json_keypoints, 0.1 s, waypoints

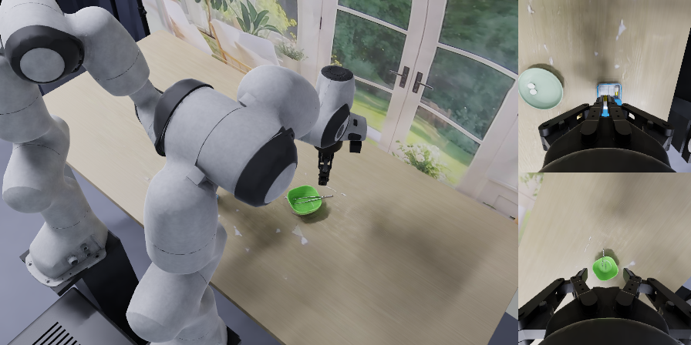R 505 -226 174, 1 -1 -100, -86 -51 -1, 72. L 334 53 56, -4 1 -100, -100 2 4, 8. Camera -221 -588 1122, 50 40 -77, 62 -78 0
{"right": {"points": [503.4, -225.3, 294.1, 544.7, -203.0, 174.5, 465.5, -249.8, 173.8]}, "left": {"points": [339.3, 51.5, 176.0, 320.5, 53.5, 56.7, 348.0, 53.0, 55.5]}}

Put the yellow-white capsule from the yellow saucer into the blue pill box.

{"right": {"points": [502.2, -229.3, 296.6, 546.7, -201.8, 176.6, 457.2, -256.5, 176.7]}, "left": {"points": [320.8, 45.4, 169.4, 308.6, 46.7, 49.6, 328.6, 46.5, 49.3]}}
